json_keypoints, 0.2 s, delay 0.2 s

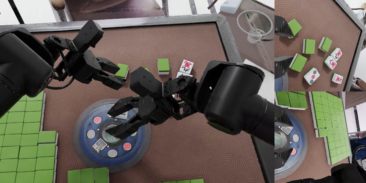R 441 78 84, 1 75 -66, 99 -10 -11, 50. L 593 54 78, 22 -58 -78, -91 -41 5, 46. Camera 161 28 752, 49 -3 -87, -7 -100 0
{"right": {"points": [439.9, -12.3, 163.6, 406.1, 81.4, 88.0, 475.6, 74.0, 80.5]}, "left": {"points": [566.7, 124.6, 172.0, 563.1, 40.7, 80.0, 623.4, 68.0, 76.7]}}

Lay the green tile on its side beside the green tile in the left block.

{"right": {"points": [470.1, -25.8, 154.8, 443.6, 70.0, 79.3, 511.3, 60.0, 74.0]}, "left": {"points": [587.1, 109.7, 171.6, 599.4, 29.9, 76.6, 652.8, 70.9, 73.0]}}
